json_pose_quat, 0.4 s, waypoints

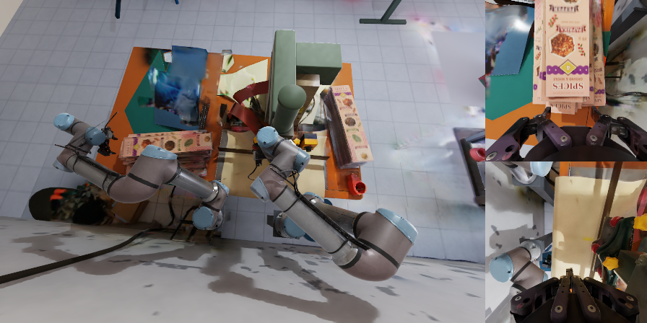R 291 -134 324, -6 -30 -95, 99 9 -9, 1. L 362 832 220, 0 0 -100, -99 -15 0, 87. Camera 46 -2 1182, 28 6 -96, 9 -100 -3
{"right": {"position": [0.291, -0.134, 0.324], "rotation": [0.079, 0.663, 0.733, -0.131], "gripper": 0.001}, "left": {"position": [0.362, 0.832, 0.220], "rotation": [0.002, -0.760, 0.650, 0.001], "gripper": 0.087}}

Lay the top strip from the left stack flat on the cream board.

{"right": {"position": [0.351, 0.013, 0.315], "rotation": [0.056, 0.648, 0.755, -0.078], "gripper": 0.000}}
